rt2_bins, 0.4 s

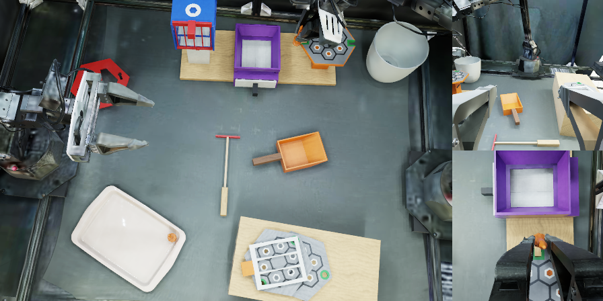R 308 -100 122, -5 50 -86, 100 8 -1, 8. L 9 177 272, 2 -100 -3, -100 -2 6, 65. Camera -225 24 916, 29 2 -96, 10 -99 1

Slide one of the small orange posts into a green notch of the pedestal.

0 129 123 128 128 128 128 255 128 128 128 128 128 128 0
